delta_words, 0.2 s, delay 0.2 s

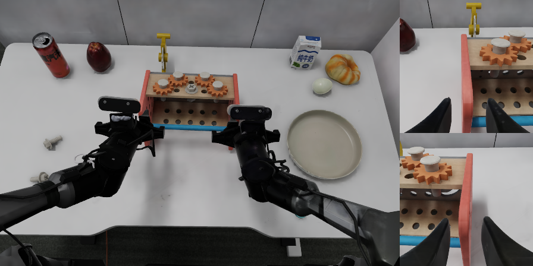R 111 669 338, -4 56 83, 100 3 3, 26. L -124 665 346, 9 58 81, 100 -5 -8, 29. Camera 851, 2 91 41, 100 -3 0

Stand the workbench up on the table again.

R left 1 down 7 away 12 cw 1 tipright 1 close 1 L right 1 down 10 away 11 tipnear 1 ccw 1 tipleft 1 close 1
